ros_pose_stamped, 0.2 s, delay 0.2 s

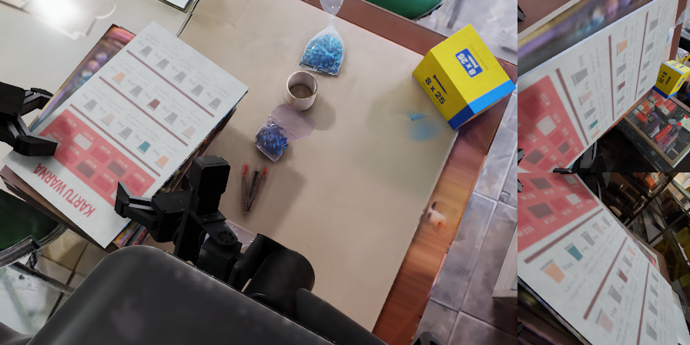R 226 233 153, 32 81 -48, 58 -58 -58, 107. L 234 392 158, 29 -83 -48, -61 -55 57, 107. Camera 158 -4 934, 20 11 -97, 48 -88 0
right_pose: {position: {x: 0.2265, y: 0.2328, z: 0.1534}, orientation: {x: -0.838, y: -0.199, z: -0.292, w: 0.416}}
right_gripper: {position: 0.1066}
left_pose: {position: {x: 0.2343, y: 0.3918, z: 0.1576}, orientation: {x: 0.831, y: -0.222, z: 0.287, w: 0.422}}
left_gripper: {position: 0.1066}

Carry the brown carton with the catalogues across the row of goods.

right_pose: {position: {x: 0.2318, y: 0.1993, z: 0.1926}, orientation: {x: -0.818, y: -0.203, z: -0.303, w: 0.445}}
left_pose: {position: {x: 0.2417, y: 0.3072, z: 0.1865}, orientation: {x: 0.810, y: -0.233, z: 0.296, w: 0.449}}
